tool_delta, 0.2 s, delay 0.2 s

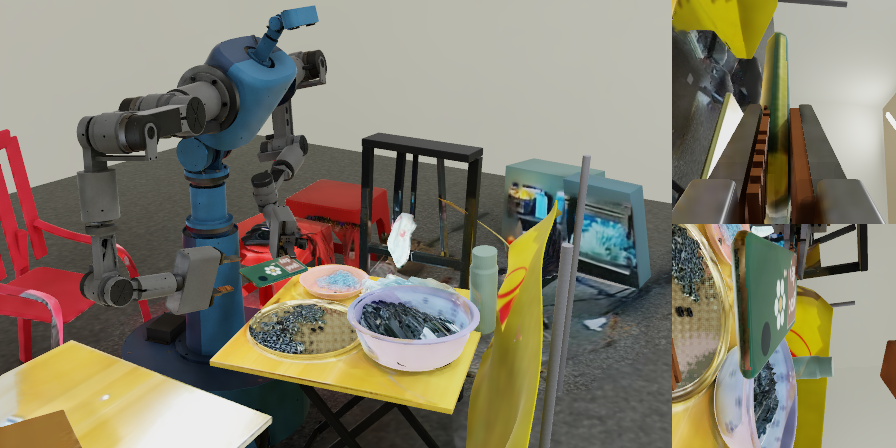R -234 666 1498, 63 20 75, 27 -96 3, 68. L -107 694 1659, 28 14 -95, 11 -99 -12, 6. Camera 895, 0 34 94, 100 0 0

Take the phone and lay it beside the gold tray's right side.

R490496536485485499500 L500500500500500500494
